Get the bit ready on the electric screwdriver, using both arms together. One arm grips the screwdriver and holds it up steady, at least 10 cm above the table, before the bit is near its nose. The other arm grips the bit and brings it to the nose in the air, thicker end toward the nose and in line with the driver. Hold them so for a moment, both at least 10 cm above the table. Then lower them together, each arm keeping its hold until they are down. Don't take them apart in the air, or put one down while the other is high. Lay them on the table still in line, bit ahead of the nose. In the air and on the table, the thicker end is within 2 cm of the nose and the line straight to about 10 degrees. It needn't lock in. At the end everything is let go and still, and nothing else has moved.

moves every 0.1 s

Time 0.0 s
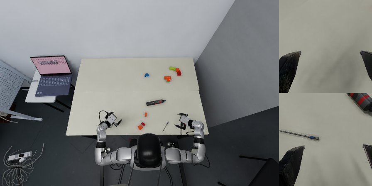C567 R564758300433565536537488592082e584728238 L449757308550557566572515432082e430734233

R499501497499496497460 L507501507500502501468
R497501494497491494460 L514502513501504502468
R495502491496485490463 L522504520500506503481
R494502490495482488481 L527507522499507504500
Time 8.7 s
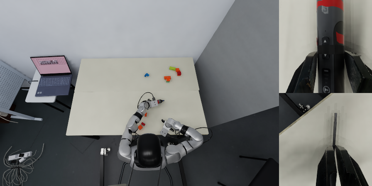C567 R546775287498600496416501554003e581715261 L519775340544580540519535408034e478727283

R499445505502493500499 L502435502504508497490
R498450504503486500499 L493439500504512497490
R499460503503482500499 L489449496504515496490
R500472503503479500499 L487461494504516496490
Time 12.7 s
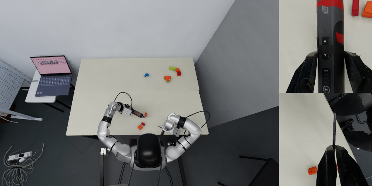C567 R539747278504600498454500411003e572697272 L478749314564577502457538418034e435716270

hold
R494500505
R488501509
R480501514
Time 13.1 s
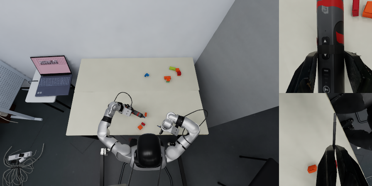C567 R537747279504600498454500411003e571697274 L478748314564577502457538418034e435716270

R477501518
R475501520
R476500520
R477500518
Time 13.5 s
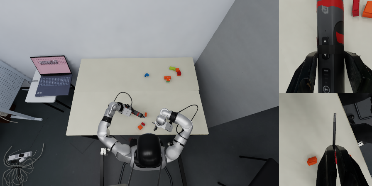C567 R527747286504600497454499411003e561698281 L478748314564577502457538418034e435715270

R481500516
R484499513
R491499509
R493499508
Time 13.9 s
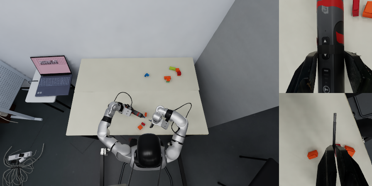C567 R522748290504600497453499412003e554698284 L478748315564577502457538418034e435715270

R493499507e491495502
R492499507e490495502
R494499508
R494500506
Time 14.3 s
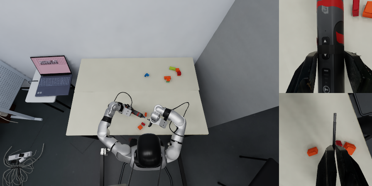C567 R519748292504600497453499412003e551697284 L478748315564577502457538418034e435715270

R494499507
R493499507
R496499505
R499499504
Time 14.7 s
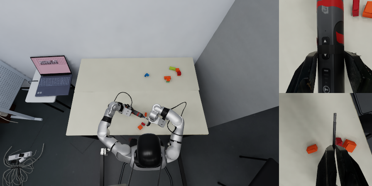C567 R517748293504600496453499412003e549698285 L478748315564577502457538418034e435715270

R501498503
R501498502
R500498502
R500499502
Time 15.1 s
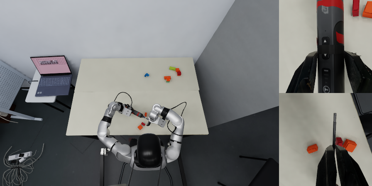C567 R517748293504600497453499412003e549698285 L478748315564577502457538418034e435715270

hold
hold
hold
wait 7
R500511500 L500511500
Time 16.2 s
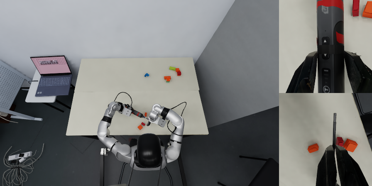C567 R517748293504600498453500412003e549699285 L478749314564576502457539418034e435716270

R500523500 L500521500
R500535500 L499533501
R499539502 L498539500
R499531503 L498532500
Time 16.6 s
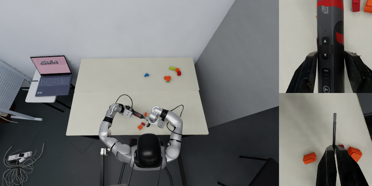C567 R517760293504600496453498412003e549709286 L479758314565576502457539418034e436720271

R499530504 L498532500
R500530503 L498532500
R500530502 L498533499
R501518503 L497522499
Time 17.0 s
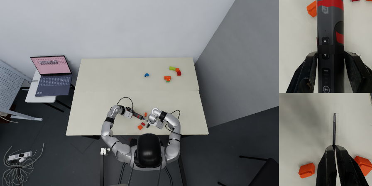C567 R516770293504600497452500412003e548719285 L479768315565576503457539418034e438725271

R501515503 L498518499
R500516499 L498517498
R500517499 L499519497
R500515499 L498517497
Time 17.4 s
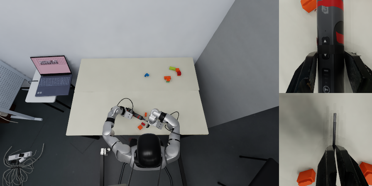C567 R516775294504600498452500412003e548722284 L479773315565576503458540419034e440727272

R501512500 L498514497
R501511499 L498513497
R500511498 L499512497
R500511497 L499513497
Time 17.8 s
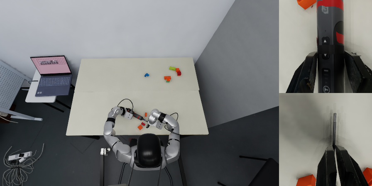C567 R517778294504600498452500412003e548724284 L479776315565576503458540419034e441728272

R500510498 L499512497
R500507498e501498501 L499510496
R500504498e501496501 L499507496
R501503498 L500506496
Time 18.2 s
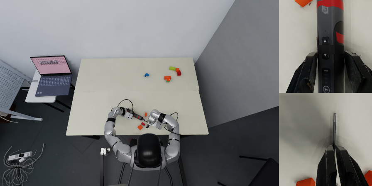C567 R516780294504600498452500412003e548724284 L478777315565576504458540419034e442729273

R501502497 L500505496
R501502497 L500505496
R502502497 L500505496
R502502497 L500504497
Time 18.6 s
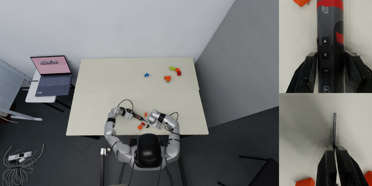C567 R516780294504600499453501412003e548723284 L478778315564576503457539419034e442729273

R501502497 L500503498
R501502498 L500502498
R501502498 L499502498
R501502498 L499501499
R501502498
R501502498
R501501498
R501501498
R501502498
R501501498
R501501498
R501501498
R501500498
